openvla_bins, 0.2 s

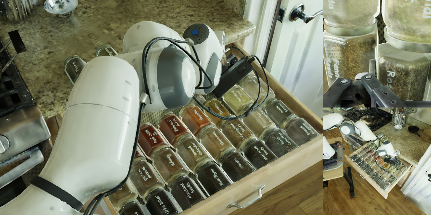R 205 -87 1366, 35 31 88, -76 65 7, 60. Camera 852, 0 -67 -74

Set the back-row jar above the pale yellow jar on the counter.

126 112 106 139 123 134 56
